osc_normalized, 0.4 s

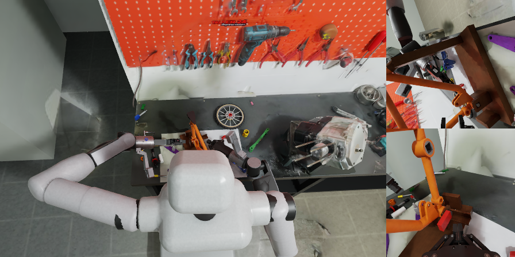R 379 -67 79, 64 71 -29, 68 -71 -20, 0. L 344 68 155, 14 -91 -38, 26 41 -87, 23. Camera -117 42 1152, 47 -3 -88, -5 -100 1

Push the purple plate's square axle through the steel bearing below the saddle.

[0.000, 0.000, 0.000, 0.000, 0.000, 0.000, 1.00, 0.028, 0.085, -0.140, 0.415, -0.109, -0.086, 0.30]
